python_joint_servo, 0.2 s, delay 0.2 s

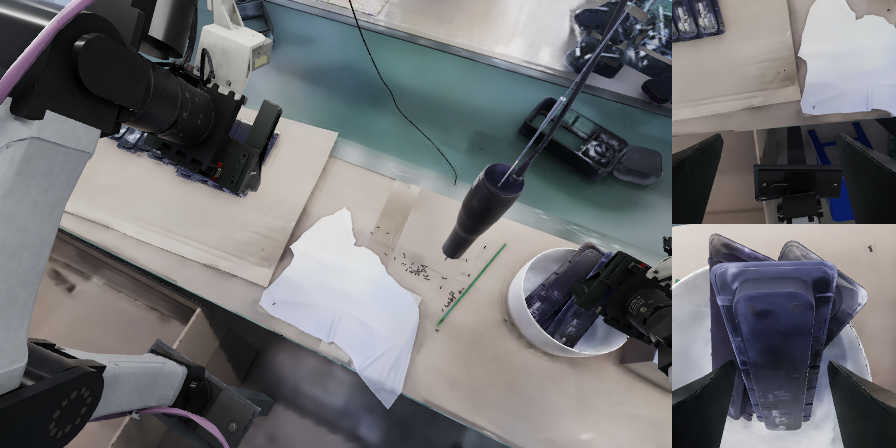R joints -14 111 80 -21 -20 -7, 472 -284 86, 65 19 -74, 7 -98 -19, 69. L joints 11 84 109 -86 5 9, 273 263 309, 49 0 -87, 1 -100 1, 87. Camera 106 3 703, 38 23 -90, 51 -86 0
right.servo_j([-0.251, 1.933, 1.397, -0.365, -0.355, -0.122])
right.gripper.move(0.069)
left.servo_j([0.185, 1.472, 1.907, -1.509, 0.090, 0.157])
left.gripper.move(0.087)

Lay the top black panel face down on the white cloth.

right.servo_j([-0.249, 1.927, 1.389, -0.355, -0.357, -0.120])
right.gripper.move(0.028)
